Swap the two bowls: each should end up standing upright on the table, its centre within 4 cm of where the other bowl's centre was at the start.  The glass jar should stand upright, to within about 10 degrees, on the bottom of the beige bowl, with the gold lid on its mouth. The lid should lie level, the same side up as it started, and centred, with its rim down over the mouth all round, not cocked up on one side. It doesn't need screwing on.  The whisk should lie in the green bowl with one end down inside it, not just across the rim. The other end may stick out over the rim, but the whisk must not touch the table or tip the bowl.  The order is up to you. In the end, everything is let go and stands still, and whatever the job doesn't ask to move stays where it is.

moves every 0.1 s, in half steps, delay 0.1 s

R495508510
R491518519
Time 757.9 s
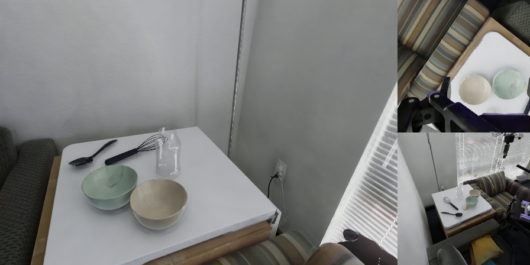C527 R457496305493600497415496552088e379430220

R483538539500498498500
R476554556
R472560562500500496500
R470566566500500496500
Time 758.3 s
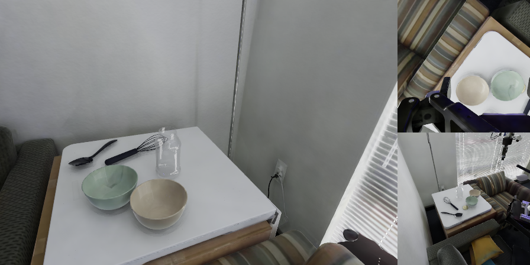C527 R454502310494600495414498550088e380429222

R470566566502498494500
R472568568502498494500
R477554552
R479554551502500496500
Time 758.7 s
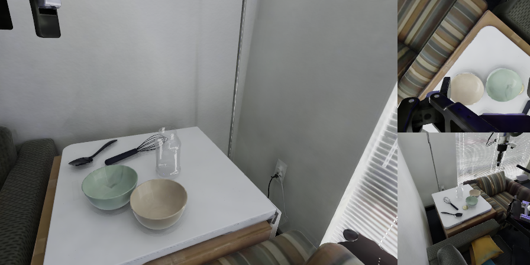C527 R450512320497600494412500548088e381429226

R480556553502500494500
R476564560502498494500
R479554551
R479556551500500494500
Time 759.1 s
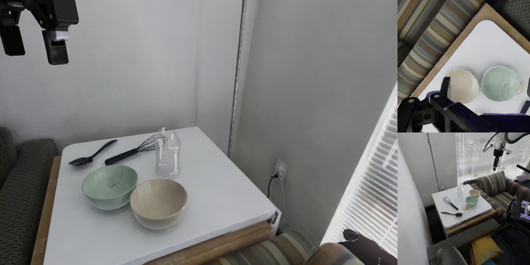C527 R446520327499600495411502546088e383429231

R482558553499500492500
R480564559499498490500
R485554549499498492500
R485558549497498492500
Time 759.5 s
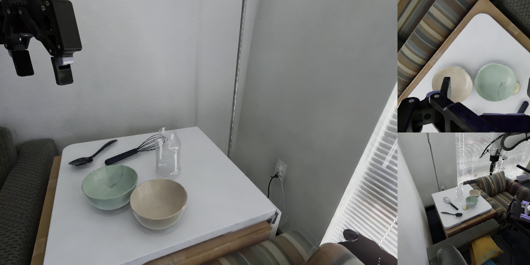C527 R442529335502600494410504544088e385429237

R487560551497498490500
R486566557499498490500
R487554551499498492500
R487556553499498492500
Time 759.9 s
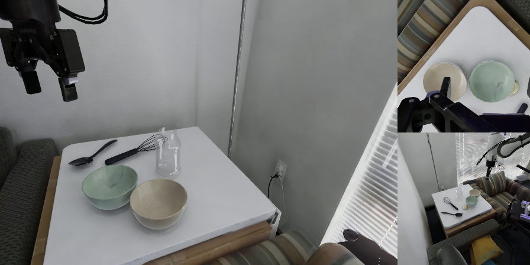C527 R439538342504600494410507542088e388430244

R488558555499498490500
R486562563499496490500
R490552555497498492500
R490556559497498492500
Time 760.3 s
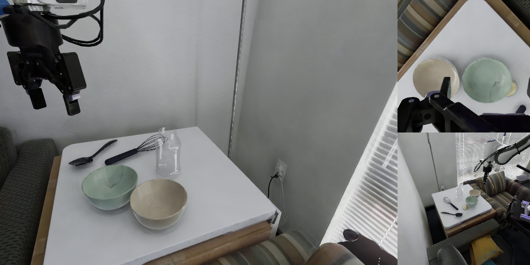C527 R435547349507599493409510540088e390432251

R492558563499498490500
R489564569499496490500
R490554559499498492500
R490558561499498492500
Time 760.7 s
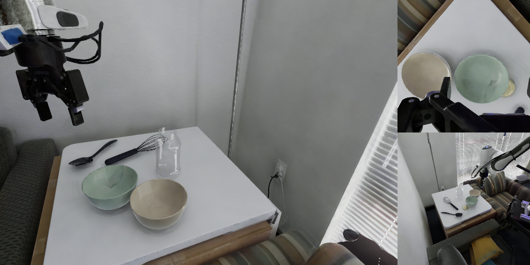C527 R433555355510599493408512538088e392435258

R490560563499498492500
R489566569499498490500
R492556559499498492500
R490560561499498492500
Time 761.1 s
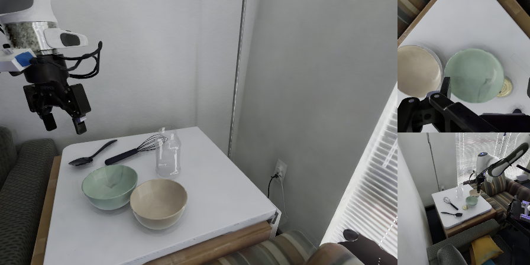C527 R429566363514599492408516535088e394440268

R492564563499498492500
R491570569499496490500
R492560559501498492500
R494566561501498492500
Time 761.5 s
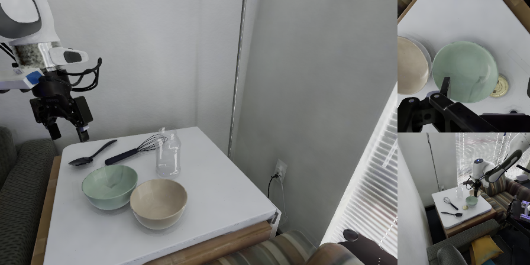C527 R426575370516598491407518533088e395445277

R496568560501498492500
R496574562499496490500
R500562554499498490500
R503562548501498492500
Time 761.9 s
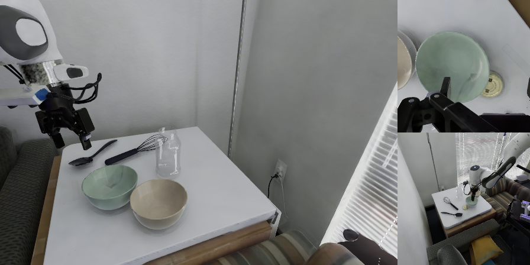C527 R424585376519598491407521531088e396452284

R509558542502500494500
R512552535502500494500
R514546531502500494500
R512538529502500494500
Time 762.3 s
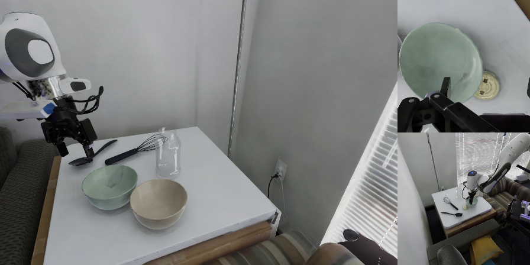C527 R423593380519598491407521530088e396458290

R512530525502502494500
R509518521502502494500
R511514517504502494500
R513514513504500494500
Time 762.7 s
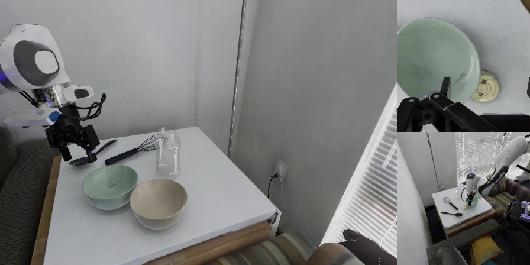C527 R423597381520598491407522530088e397461293

R515516511502500494500
R515520509
R515518509
R513512511
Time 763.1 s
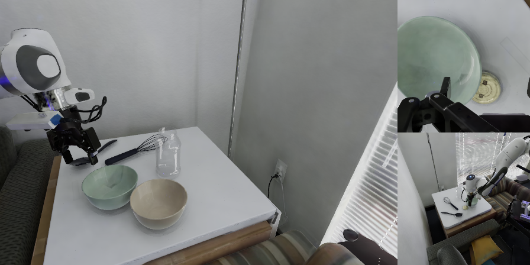C527 R424600381520597491407522529088e397463294

R511506511
R511502511
R511500511
R511500511
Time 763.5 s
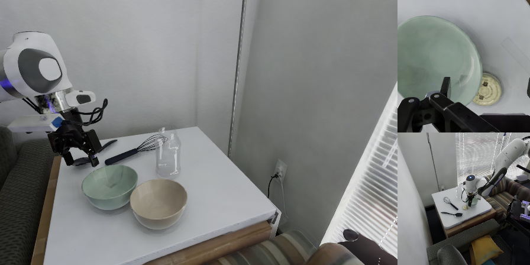C527 R424600381521597491407523529088e397463294

R507502508
R504502506
R502502504
R502502504
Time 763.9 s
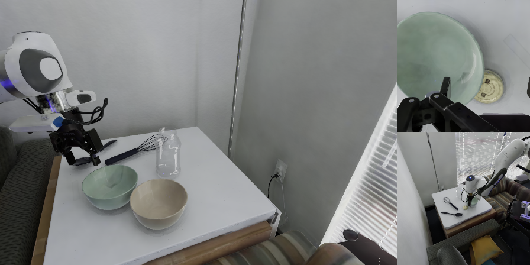C527 R425600382522597491407524530088e397464295

R502500502
hold
hold
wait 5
R504512500502500500464
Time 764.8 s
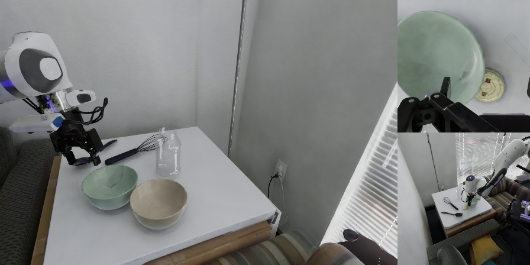C527 R425600382522597491408524530088e397464295

R508522497500500500464
R512538495500500500461
R514548493500500500472
R514550497500500502482
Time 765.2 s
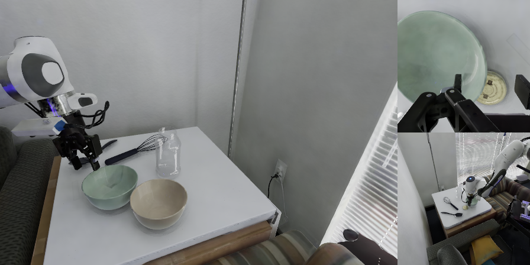C527 R427604382523597492408524530054e397466296

R512546499500500502492
R508530501500500502460
R504514504500500500460
R502504504500500500460
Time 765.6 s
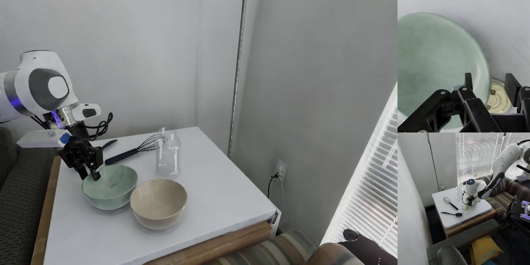C527 R428610381523597492408524530032e398469298

R502498504500500500468
R502498502500502500477
R500498500500502502488
R500498500500500502494
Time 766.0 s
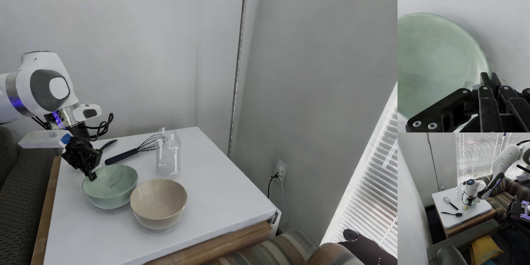C527 R428610382523597492408524530006e398470298

R500498500500500502494
R500498500500500502494
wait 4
R496486502
R490476507
R477440514
R465408516
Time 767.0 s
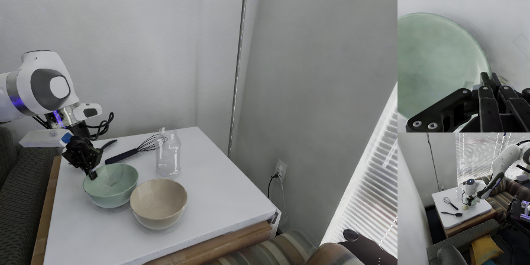C527 R428609383523597493408524530006e398468297

R484372507
R506348494
R550354475494502502494
R583370458492500503494
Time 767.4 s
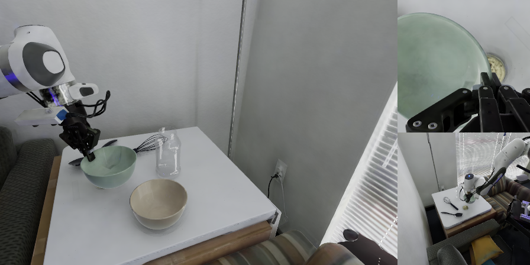C527 R429591388524597495408524532006e398462293

R595408452492498505494
R593440450492498505494
R581460454492498507494
R548474463492498507494
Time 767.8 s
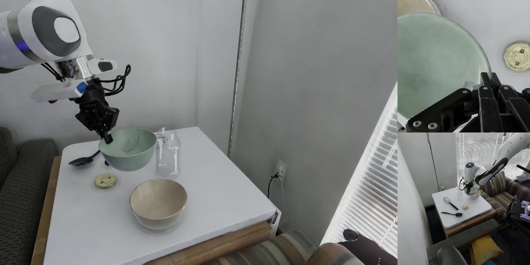C527 R446579384524597495409525532006e401457288

R548476469492498507494
R554474474494498504494
R569472477494498504494
R555476480494498504494
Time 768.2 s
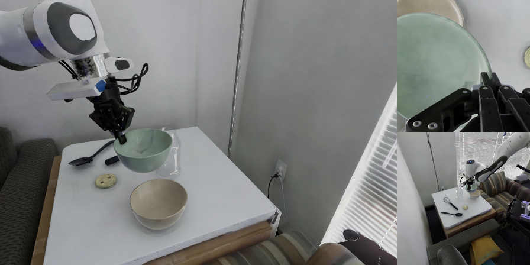C527 R454578382524597494409525532006e404456286

R561482484494496504494
R565488488494496506494
R576494491494498506494
R560498494494498506494
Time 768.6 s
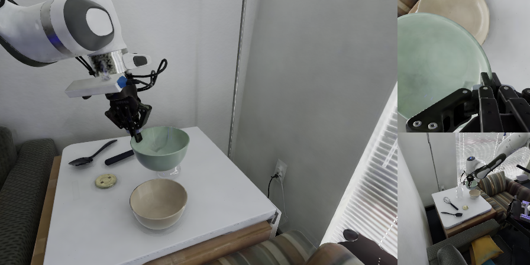C527 R467574380524597494409525532006e408457285

R564506498494498506494
R566512500494498506494
R576516503494496504494
R560514504494496504494
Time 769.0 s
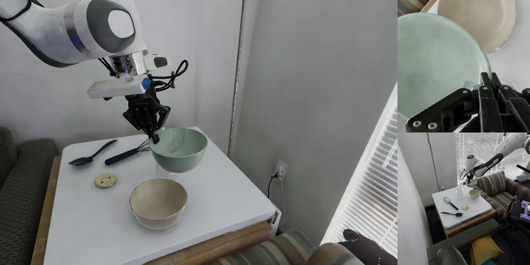C527 R479575379524597494409525532006e413461286

R563522506494498506494
R565530510494498506494
R573536511494498506494
R559532510496496506494
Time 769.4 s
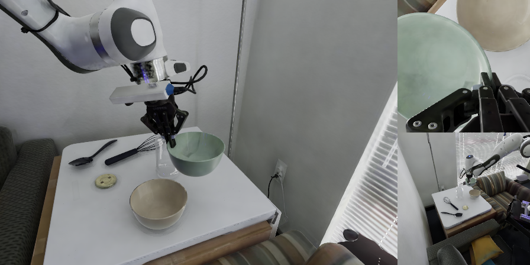C527 R490578379524597493409525532006e418467288

R555544512496496506494
R551556515496496506494
R553566518496498506494
R539554515496498504494
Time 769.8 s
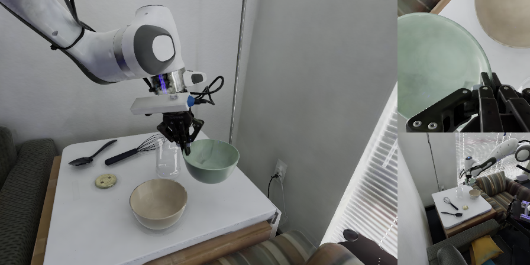C527 R498584380524597493409525532006e422475291

R531564514496498504494
R523570514496496504494
R517572513496496506494
R515566511498496506494
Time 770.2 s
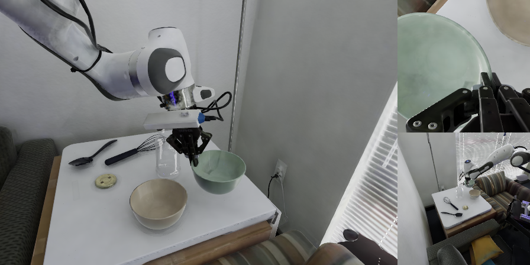C527 R503596381524597492409525532006e426486293

R511558509
R507546510
R503538510
R501530510
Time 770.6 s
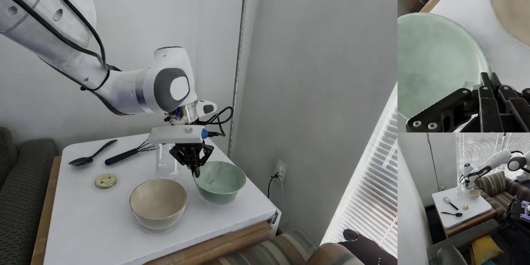C527 R505604381523597492408525531005e428493295

R501524508
R501520508
R499520508
R499520508
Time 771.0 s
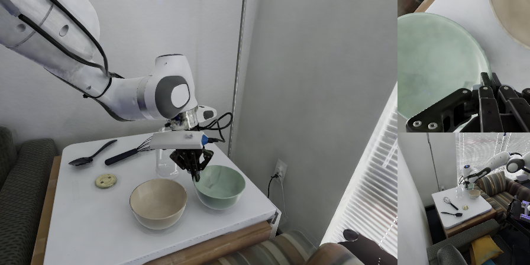C527 R505608381523597491408525531005e428497295

R498520506
R498516506
R501510508
R501504508
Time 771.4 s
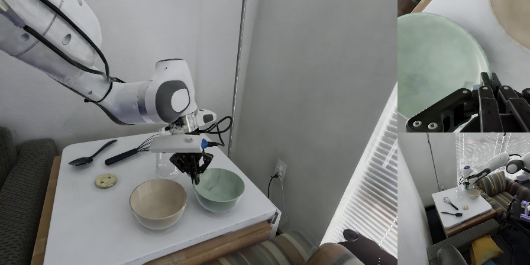C527 R505610381523597491408524531005e428498296

R501502508
R498502506
R498502506
R498502506
R498502506
R498502504
R498502504
R498502504
R498502504
R498502504
R498502504
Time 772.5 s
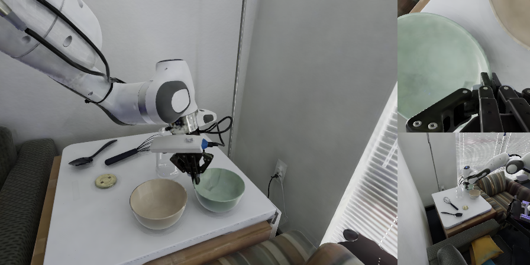C527 R505610382523597492408524531005e428499296

R498502504
hold
hold
hold
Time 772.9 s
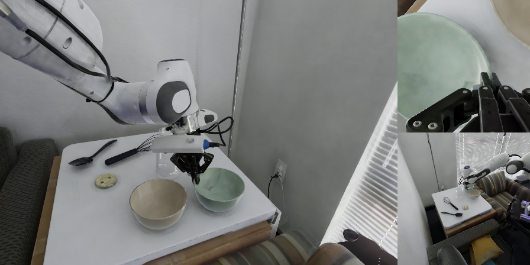C527 R505610382522597493407523530005e428499296

hold
hold
hold
hold
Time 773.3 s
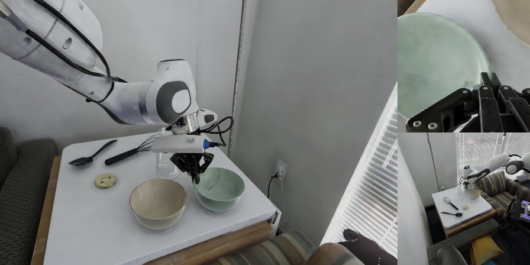C527 R505610382522597492407523530005e428500296

hold
hold
R498502498498502500540
R498502498498502500540
R498502498498502500538
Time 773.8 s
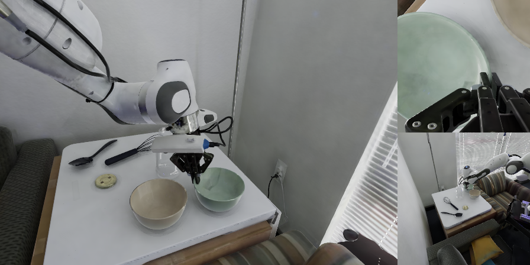C527 R505610382522597492407523530012e428500296

R500500498498502500529
R502496498498502500519
R502494496498502500509
R502496494
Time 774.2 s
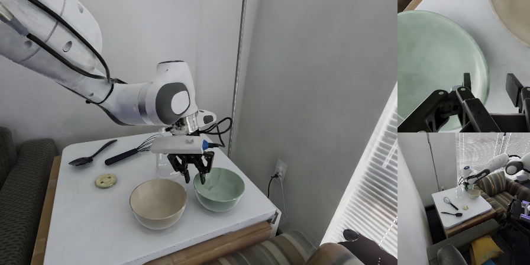C527 R505611383522597493407523530046e428501296

R502496494
R500496494
R500496494
R500496494
R500496494
R500496494
R498486494
R496476496
R488444499
R480416499
R447398487
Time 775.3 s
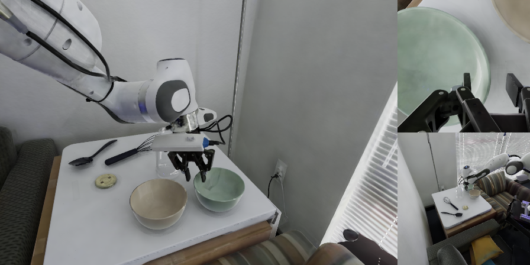C527 R505607385523597493408524530045e427498296

R416392472
R393416451
R382438438
R387456431
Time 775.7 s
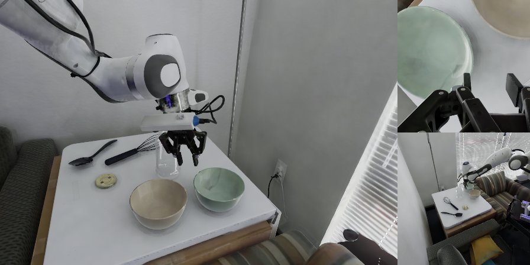C527 R495595385522597492407523529045e423486295

R391472427
R395478427
R397480429
R397486431
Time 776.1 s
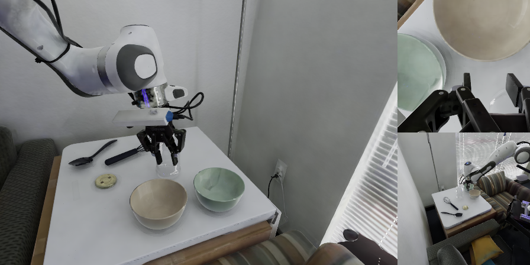C527 R480593379520598491407522530045e416473293

R399490433
R408492436
R428490445
R447500451
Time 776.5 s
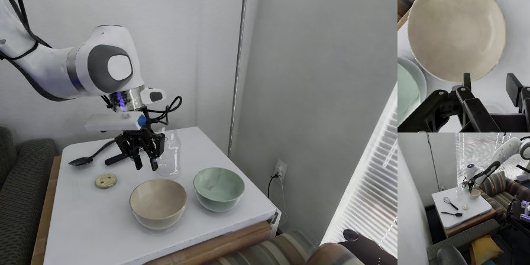C527 R468595374520598490407522530045e411466291

R461508457504500496500
R469514462504500494500
R474514468504500496500
R474510474
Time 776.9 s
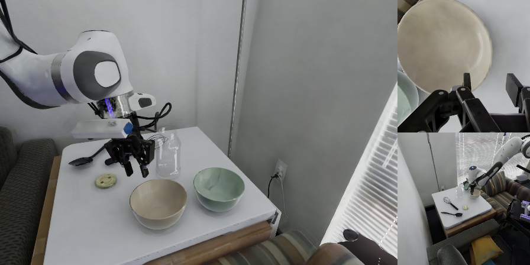C527 R464598370520597491407522531045e410464290

R479504479
R485504483
R489506485
R491508487
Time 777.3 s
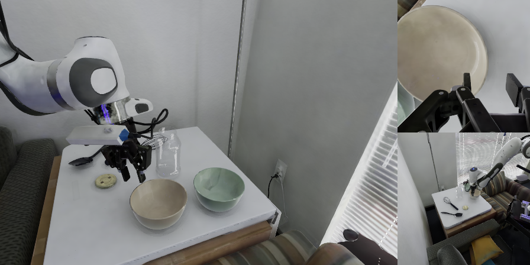C527 R463600369520598491407522531045e409464290

R491510489
R491508491
R491504493
R491502493
